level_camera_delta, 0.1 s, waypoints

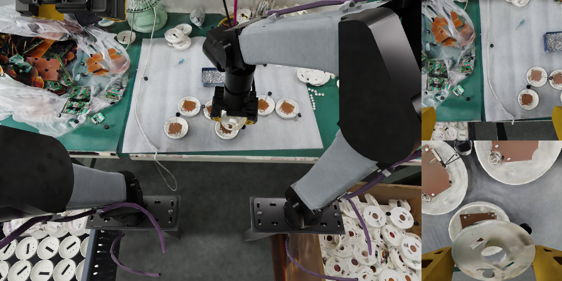R 59 503 318, 1 100 0, 99 -1 -13, 59. L -212 246 369, 3 88 48, 100 -1 -4, 93. Camera 768, 0 89 45, 100 0 0

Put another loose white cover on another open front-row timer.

R491507497499502500487 L500500500
